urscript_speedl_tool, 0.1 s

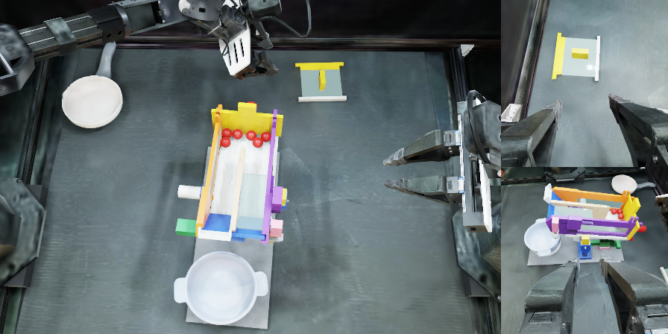R 173 563 198, -87 48 10, 11 -1 99, 20. L 28 749 490, 68 73 5, 15 -7 -99, 49. Camera 868, -1 94 35, 100 1 0

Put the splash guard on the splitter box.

speedl(in_tool([0.000, 0.000, 0.000, 0.00, 0.00, 0.00]), a=5) # right
rq_move(165) # right
speedl(in_tool([0.005, -0.046, 0.217, -0.16, 0.06, 0.22]), a=5) # left
rq_move(43) # left
